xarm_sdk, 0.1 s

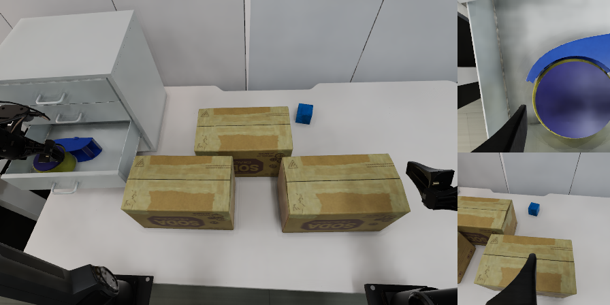R 181 -277 352, 80 13 -58, 14 -99 -3, 81. L 312 543 187, 27 0 -96, -6 -100 -2, 96. Camera -11 9 705, 53 8 -84, 3 -100 -8
right.set_servo_cartesian([180.7, -277.5, 352.3, -177.4, -54.2, 6.0])
right.set_gripper_position(687)
left.set_servo_cartesian([312.2, 543.5, 187.3, -178.7, -15.8, -3.7])
left.set_gripper_position(819)

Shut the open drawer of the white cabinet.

right.set_servo_cartesian([180.7, -277.3, 352.4, -177.3, -54.2, 5.9])
right.set_gripper_position(699)
left.set_servo_cartesian([308.5, 544.3, 191.3, -178.9, -15.2, -3.1])
left.set_gripper_position(820)
